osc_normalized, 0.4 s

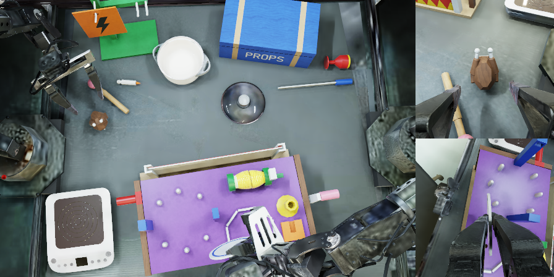R -223 -25 237, -8 64 -76, 92 34 19, 3. L 123 311 57, -73 -41 -55, -49 87 -1, 63. Camera -163 12 949, 21 1 -98, -2 -100 -1

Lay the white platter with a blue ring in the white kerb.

[0.067, -0.127, -0.042, -0.072, -0.089, -0.176, 1.00, 0.000, 0.000, 0.000, 0.000, 0.000, 0.000, -1.00]
